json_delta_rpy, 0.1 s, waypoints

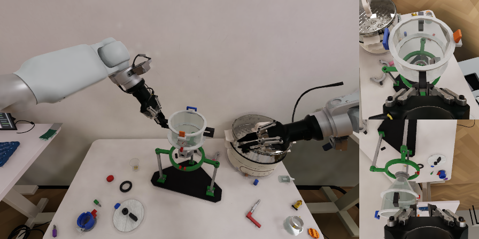R 445 -185 447, 17 83 -53, -98 20 0, 24. L 582 62 399, -13 -48 -87, -97 25 0, 14. Camera 100 -9 833, 76 2 -65, 2 -100 -1

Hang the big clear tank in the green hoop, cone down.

{"right": {"position": {"x": 0.2, "y": -0.5, "z": 0.5}, "rotation": {"roll": -0.1, "pitch": 0.2, "yaw": 0.1}, "grip": 0.28}, "left": {"position": {"x": 0.0, "y": -3.3, "z": -59.6}, "rotation": {"roll": 0.0, "pitch": -0.1, "yaw": 0.1}, "grip": 0.00}}
